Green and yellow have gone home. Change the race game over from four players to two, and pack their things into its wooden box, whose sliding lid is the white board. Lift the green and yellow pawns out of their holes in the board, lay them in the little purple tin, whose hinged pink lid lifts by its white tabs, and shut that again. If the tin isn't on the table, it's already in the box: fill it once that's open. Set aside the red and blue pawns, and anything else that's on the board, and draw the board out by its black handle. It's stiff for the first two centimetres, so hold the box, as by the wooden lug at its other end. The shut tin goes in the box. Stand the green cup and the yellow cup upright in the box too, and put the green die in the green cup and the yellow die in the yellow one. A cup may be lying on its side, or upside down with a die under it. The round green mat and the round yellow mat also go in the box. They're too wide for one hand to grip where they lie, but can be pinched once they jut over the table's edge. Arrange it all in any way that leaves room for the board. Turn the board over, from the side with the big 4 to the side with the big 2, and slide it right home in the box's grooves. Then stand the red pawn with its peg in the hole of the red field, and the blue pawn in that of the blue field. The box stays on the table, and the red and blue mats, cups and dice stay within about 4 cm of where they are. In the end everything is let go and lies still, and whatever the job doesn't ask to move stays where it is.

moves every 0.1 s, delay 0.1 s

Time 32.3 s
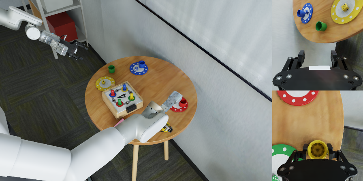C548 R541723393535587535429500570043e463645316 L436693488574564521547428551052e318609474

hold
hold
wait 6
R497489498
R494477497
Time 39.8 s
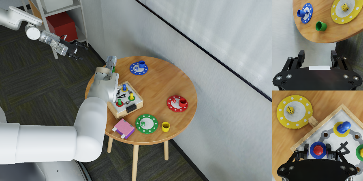C548 R477711434508587549401500516033e469630325 L436693488574564521547428551052e318609474

R501498502500500500489
R501498501500500500492
R500498501500500500475
R500498501500500500478
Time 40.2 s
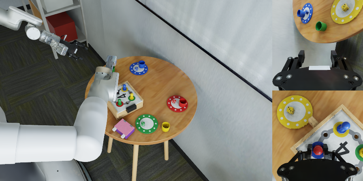C548 R477711434508587549401500516018e469630325 L436693488574564521547428551052e318609474

R500498501500500500486
R500499501500500500486
R500499501500500500486
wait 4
R500498501
R501496501
R501495500
R500494500
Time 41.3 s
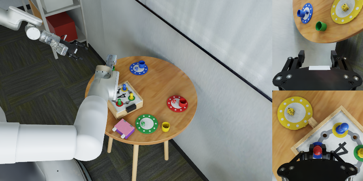C548 R478709435508587549401500516015e469629325 L436693488574564521547428551052e318609474

R500492499
R502491498
R494488492500502500490
R486485485
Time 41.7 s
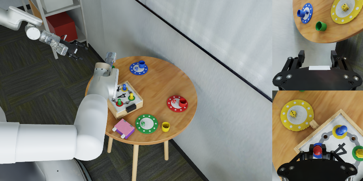C548 R477706434508587549401500517015e470629324 L436693488574564521547428551052e318609474

R477491479500504500490
R474499475500506500490
R470503475500505502490
R476515480500507501490
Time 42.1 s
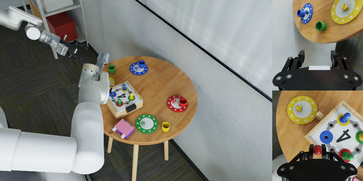C548 R469702426512587548403501524015e470632317 L436693488574564521547428551052e318609474

R482525484500509501490
R482530484500508502490
R488520489499505501490
R492518491499504500490
